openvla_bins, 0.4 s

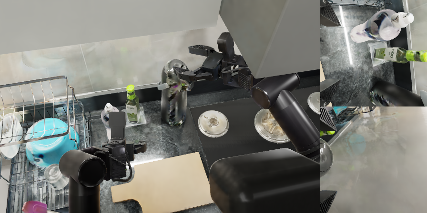R 61 -165 994, -82 -27 51, 53 -70 49, 102. L -119 131 1024, 1 -5 100, 100 -1 -1, 96. Camera 1068, 0 -57 -82

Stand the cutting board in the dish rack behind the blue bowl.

203 145 115 122 149 147 255 128 175 147 78 111 84 222
